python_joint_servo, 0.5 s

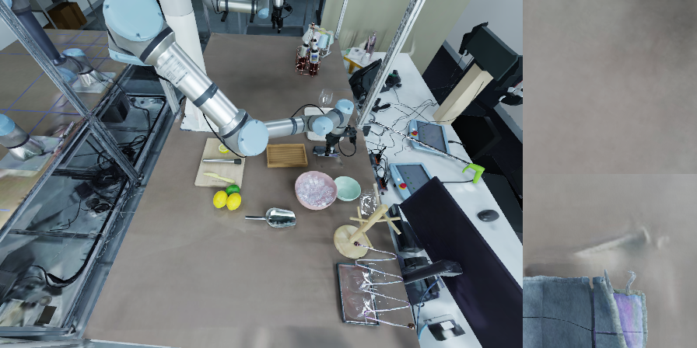R joints 57 -40 51 -73 126 45, 739 -322 68, 0 -1 -100, -5 -100 1, 9. L joints -90 -82 -94 -95 -138 -29, 430 841 186, -2 -4 -100, 48 -88 2, 88. Camera 427 -1132 991, -3 58 -82, 100 6 1
right.servo_j([1.000, -0.698, 0.885, -1.271, 2.194, 0.781])
right.gripper.move(0.009)
left.servo_j([-1.566, -1.423, -1.639, -1.659, -2.417, -0.515])
left.gripper.move(0.088)

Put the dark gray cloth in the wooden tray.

right.servo_j([1.006, -0.692, 0.894, -1.280, 2.195, 0.778])
right.gripper.move(0.000)
